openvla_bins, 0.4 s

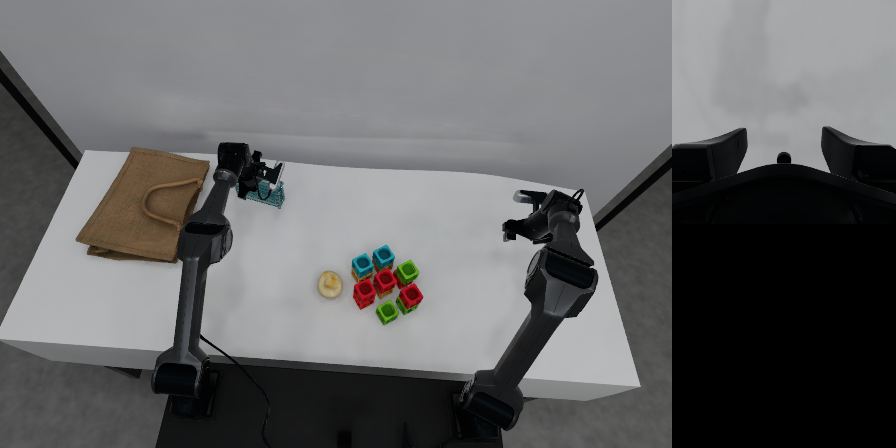R 499 38 1110, 1 35 94, -99 -11 5, 69. L -238 -123 1241, 7 23 97, 29 -94 20, 27. Camera 1101, 2 -50 -86

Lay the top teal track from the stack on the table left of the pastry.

130 128 129 128 128 128 179 128 129 128 128 128 128 68
